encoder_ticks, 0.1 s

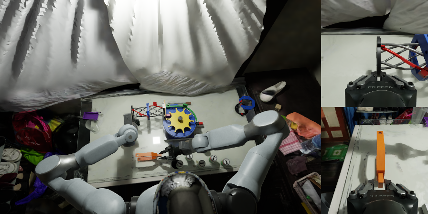R joints -153 -52 68 116 62 4 -4, 286 36 56, -1 77 -64, 100 1 0, 24. L joints 10 -32 48 -119 -116 16 -68, 522 185 117, 63 0 -77, 2 -100 2, 7. Camera 14 46 1230, 46 -3 -89, -8 -100 0
309,1457,2826,3366,2749,2095,1999,24,2158,1689,2595,698,733,2235,1278,7

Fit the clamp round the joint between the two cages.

316,1448,2817,3364,2758,2103,2007,0,2157,1690,2594,696,732,2236,1282,0
